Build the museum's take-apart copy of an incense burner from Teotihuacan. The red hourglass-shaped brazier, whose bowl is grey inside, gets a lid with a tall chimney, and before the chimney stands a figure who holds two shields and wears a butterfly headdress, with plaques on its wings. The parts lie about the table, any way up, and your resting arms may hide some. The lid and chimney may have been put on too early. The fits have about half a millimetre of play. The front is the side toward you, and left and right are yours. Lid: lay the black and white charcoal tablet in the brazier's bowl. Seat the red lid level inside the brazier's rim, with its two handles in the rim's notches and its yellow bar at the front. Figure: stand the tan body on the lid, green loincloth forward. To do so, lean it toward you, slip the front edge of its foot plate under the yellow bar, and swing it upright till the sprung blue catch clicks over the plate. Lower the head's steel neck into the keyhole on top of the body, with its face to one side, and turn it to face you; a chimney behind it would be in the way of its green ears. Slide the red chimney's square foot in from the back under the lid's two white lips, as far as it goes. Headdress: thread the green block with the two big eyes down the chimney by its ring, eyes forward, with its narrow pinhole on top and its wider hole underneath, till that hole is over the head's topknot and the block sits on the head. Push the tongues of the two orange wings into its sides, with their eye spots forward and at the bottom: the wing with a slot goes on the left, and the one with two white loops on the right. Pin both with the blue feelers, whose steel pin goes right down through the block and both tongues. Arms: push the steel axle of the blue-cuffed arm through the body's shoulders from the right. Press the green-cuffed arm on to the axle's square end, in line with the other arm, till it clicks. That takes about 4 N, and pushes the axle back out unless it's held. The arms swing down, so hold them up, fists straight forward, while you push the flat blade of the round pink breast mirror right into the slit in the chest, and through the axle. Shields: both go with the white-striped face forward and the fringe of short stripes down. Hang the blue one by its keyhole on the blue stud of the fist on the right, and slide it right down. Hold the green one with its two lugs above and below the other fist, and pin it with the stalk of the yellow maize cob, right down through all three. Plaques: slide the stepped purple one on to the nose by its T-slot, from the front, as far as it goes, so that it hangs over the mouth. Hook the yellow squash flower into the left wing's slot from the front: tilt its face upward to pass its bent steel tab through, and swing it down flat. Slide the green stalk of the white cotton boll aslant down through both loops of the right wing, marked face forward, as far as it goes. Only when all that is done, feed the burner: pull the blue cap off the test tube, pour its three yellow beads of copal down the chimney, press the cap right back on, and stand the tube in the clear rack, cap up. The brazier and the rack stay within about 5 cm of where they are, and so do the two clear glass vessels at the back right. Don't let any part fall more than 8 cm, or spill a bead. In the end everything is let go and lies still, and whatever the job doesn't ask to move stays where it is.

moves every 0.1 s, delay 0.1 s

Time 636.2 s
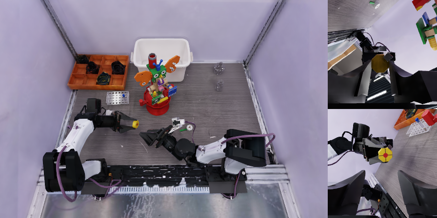C560 R479692331430490571538579549070 L467694342587545518514440579036

L504491493494503491490
L504492493494503492490
L503493494494502493490
L502494495496502494490
L502495496498501496490
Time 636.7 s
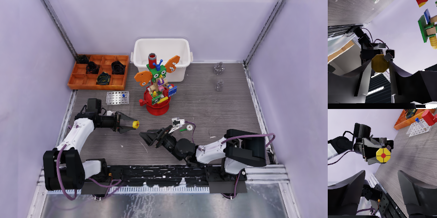C560 R479692331430490571538579549070 L467693341590541515513443581036

L501497498
hold
hold
hold
hold
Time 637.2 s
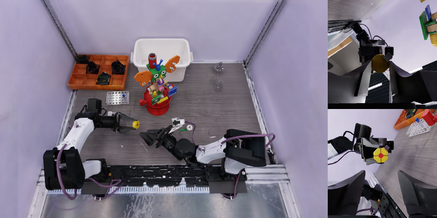C560 R479692331430490571538579549070 L468692341591539513512444582036

R493498507501500498490
R487496512501501497490
R487497512501501497493
R487502510500500496500
R489507508500499495500
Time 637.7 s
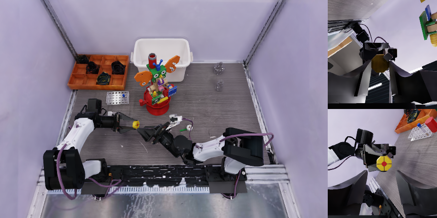C560 R475689335432488572538579549060 L468692341591539513512444582036

R489507509500499495500
R491505507500499496500
R492504505500499497500
R493504504500499497500
R492505505
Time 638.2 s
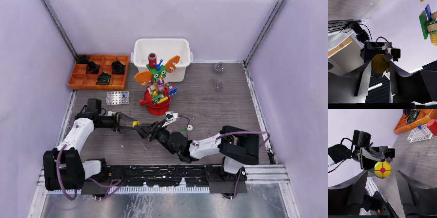C560 R472689339432490573540578549060 L468691340591539514512443582036

R493504505
R493504504
R496504502
R498504500
R499505499
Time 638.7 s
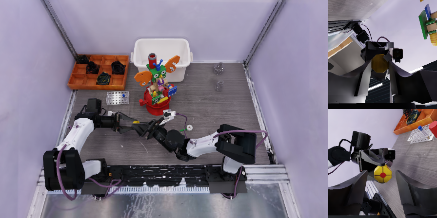C560 R470689341432490573540577549060 L468691341591539514512443581036

R499505499
R499505499
R499505499
R500504499
R500503500
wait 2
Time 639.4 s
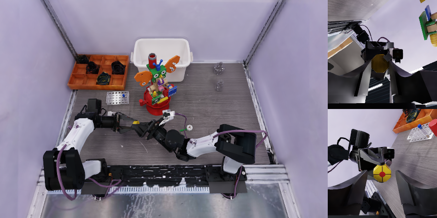C560 R470690340431491572541577549060 L468692341591539514512443582036

hold
R500500500500500500460
R500500500500500500460
R500500500500500500471
R500499499500500501486
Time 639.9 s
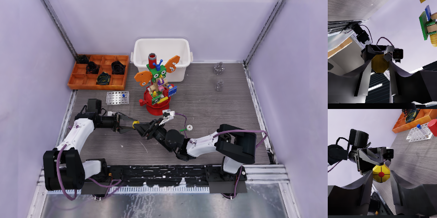C560 R470690341431492572542577549036 L468692341591539514512444582036

R500499499500500501486
R500499499500500501486
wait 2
L500500500500500500514
L500500500500500500513
L500500500500500500512
R500497499
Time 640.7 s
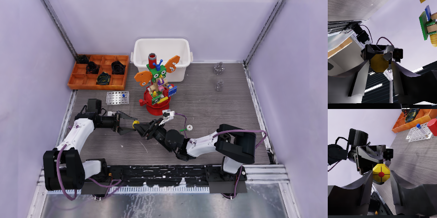C560 R470691341431492572542576549036 L468692341591539514512444582048

R501496500
R501497500
R501497501
R501498500
L493497500
L486495499
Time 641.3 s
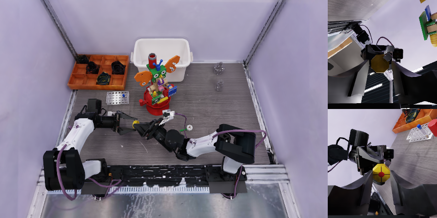C560 R470690341431491572542577549036 L468692340591539514512444582048

L476490497
L469484497
L472482495
L478483490501503498500
L489487489500504498500
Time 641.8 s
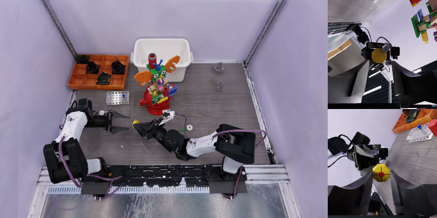C560 R470690341431491572542577549036 L457690341590541516511444582048

L495489491500503498500
L498491496501502498500
L498493499
L498493502
L498493503
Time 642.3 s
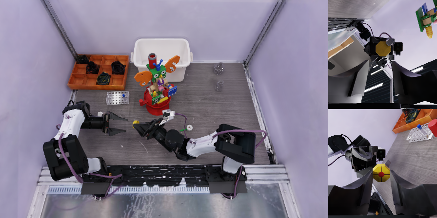C560 R470690341431491572542577549036 L457689338590541514513443581048

L498494503
L499496503
L500497501
L500498501
L500498501
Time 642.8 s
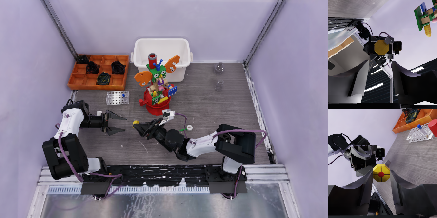C560 R470690341431491572541577549036 L456688339591540514513444582048

L500498501
hold
hold
hold
hold
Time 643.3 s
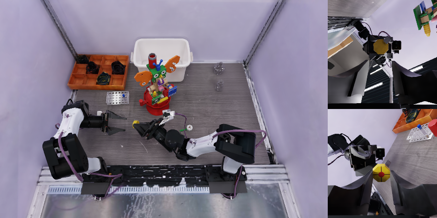C560 R470690341431491572541577549036 L456687339591539514512443581048

hold
R501513498504500485490
R502526496507501469490
R503518487515498456490
R502505479522493448490
R498482485527488448490
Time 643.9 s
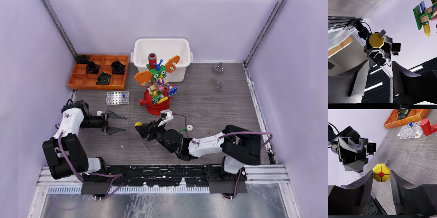C560 R472693338430505571559558555036 L456687339591539514512443581048

R498470497529486448490
R501472516529485446490
R504479524528483443490
R515481533526480442490
R523481537525479442490
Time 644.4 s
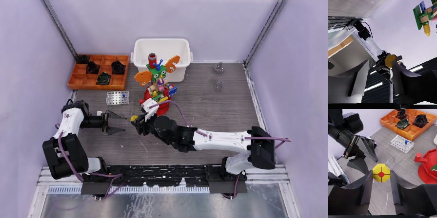C560 R470672341426516565566510574035 L456687339591539514512443581048

R531479535522476444490
R536478531520475446490
R535470527517479457490 L499503507512503503538
R532460525515483469490 L499506513524505505538
R517475523510488480490 L498508522539508509527
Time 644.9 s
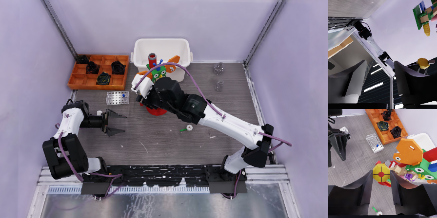C560 R483647359427536559543457579035 L456688340591540516513439578084

R502490523505492487490 L498508527549509511500
R492509519501495489490 L498504531556511512500
R487516516499496491490 L499500533561512513500
R490513510499497493490 L500494535563513513500
R495505506500497496490 L501489536565513514500
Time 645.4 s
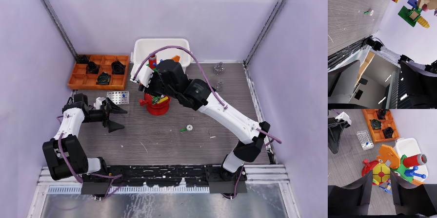C560 R483644366429541557535450579036 L455690349588538528528410533085

R497498504 L502483537565513514500
R496497504 L502478537566513515500
R496498504 L503472536567513515500
R496498504 L504468536567512515500
R496501504 L505462533568512515500
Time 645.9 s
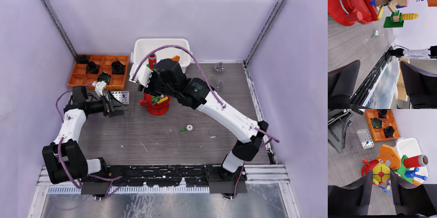C560 R483643366428541557534449579036 L455686359588529538541413473085

R497504503 L506457532568511515500
R498505501 L507452528568511515500
R499502500 L508448525568510515500
L509443521568509515500
R501497500 L510440517569508514500
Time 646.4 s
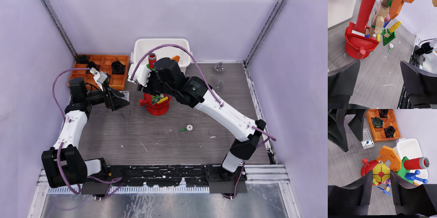C560 R482645367428542556532449580036 L457675368590514541543458420085

R501497500 L511441511563507512500
R501498500 L511444506558506511500
R501498500 L509455502544504508500
R501498500 L508465500533502505500
L505475501522500503500
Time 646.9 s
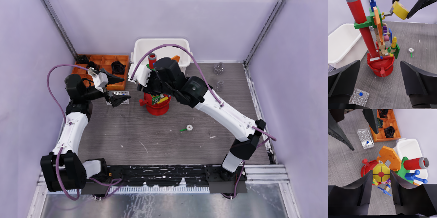C560 R482644367428542556532449580036 L460659370593499536535519408085

R500498500 L504483501514499502500
R500498500 L502488502510498501500
L502489502508497500500
L502489502507497500500
L502490502507497500500
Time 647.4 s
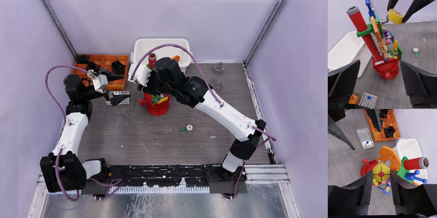C560 R482644367428542556532449580036 L461657370594498534534527410085

L502492501505498500500
L500495503503497500500
L499499504
L499501503
L499501502
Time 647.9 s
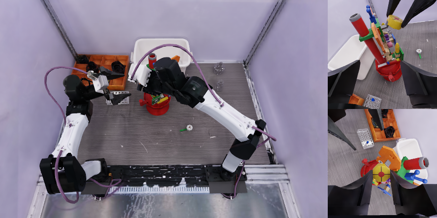C560 R482644367428542556532449580036 L461655371593496536535531412085

hold
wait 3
R499498501
R498498502
R497499503
R496502504
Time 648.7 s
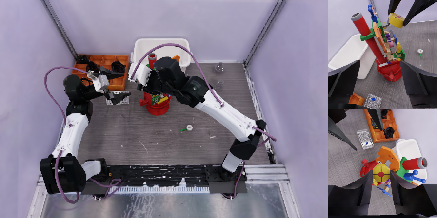C560 R482643367428541556533448579036 L461655371593496536536531412085

R496505505
R495507506
R494509506
R493511506498500497490
R493512505498499497490
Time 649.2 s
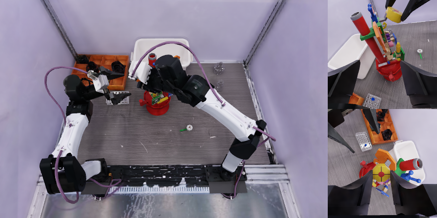C560 R482641368427539557534448579036 L461655371593496536536530412085

R494512504498499497490
R497514503497499497490
R497514502498500496490
R497514502498500496490
R497514502498500496490
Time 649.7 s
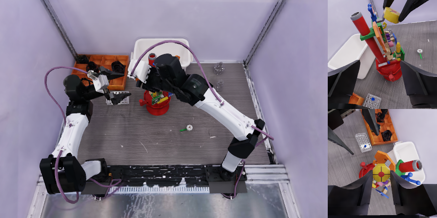C560 R481641368427539557534448579036 L461655371593496536536530412085

R497513502498500497490
R498510501498500497490
R500505499
R501503499
hold
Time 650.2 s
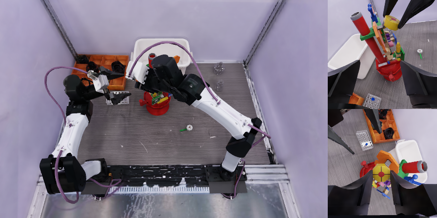C560 R480644369428542556532449580036 L461655371593496536536530412085

R501498499
R500498499
R500498499
R500497500
R501497500
R501498500
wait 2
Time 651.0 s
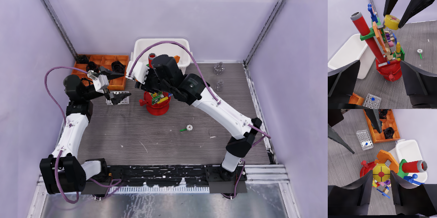C560 R480644369428542556532449580036 L461655371593496536536530412085

hold
R499501501
R499501502
R499501502
R499500502
R499501502
R499501502
R498500503
R497500504
R497500504
R498501504
R500501503
R500501502
R501501502
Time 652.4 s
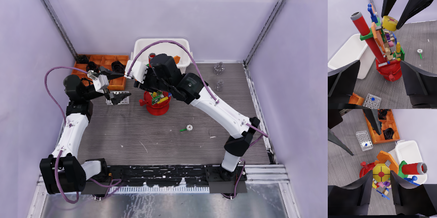C560 R479644370428542556532449580036 L461655371593496536536530412085

R501501502
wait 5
R500500497
R501501494499501500490
R502501493499502500490
R503501491499503501490
R504502493499504500490
R504502493499503500490
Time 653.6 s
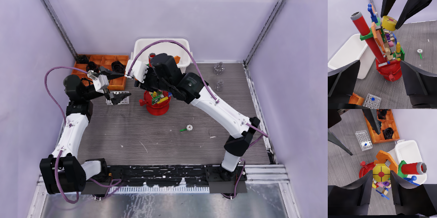C560 R480644370429542556532449580036 L461655371593496536536530412085

R504501493499503501490
R504501493499503501490
R504501493499503501490
R504500493
R504497494
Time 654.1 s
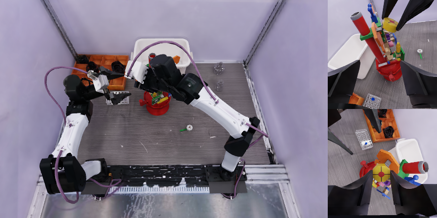C560 R480645370430544557533449580036 L461655371593496536536530412085

R503495496
R502494498
R500496498
R498499500
R497500500
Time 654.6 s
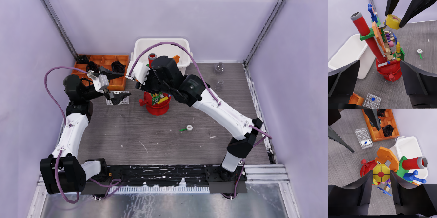C560 R481644368431542558536450579036 L461655371593496536536530412085

R497501501
R498501501
R498502501
R498502500
R498502500
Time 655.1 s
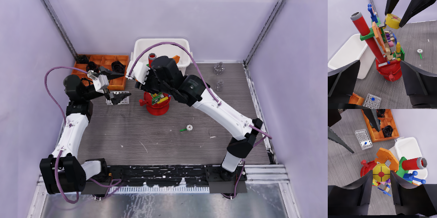C560 R481644369430542558536450579036 L461655371593496536536530412085

R499502500
R499502500
R499502501
R499502501500498499490
R498502502500496500490
R497502502500496500490
R497501504500496500490
R498502503500497499490
R499502504
R500502505
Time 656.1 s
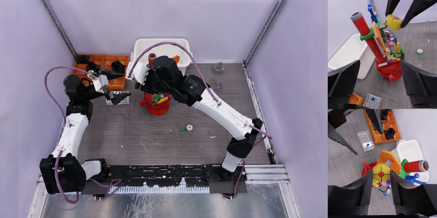C560 R480643367428541555533450580036 L461655371593496536536530412085

R500502505
R500501505
R501500504
R501498502
R502495500
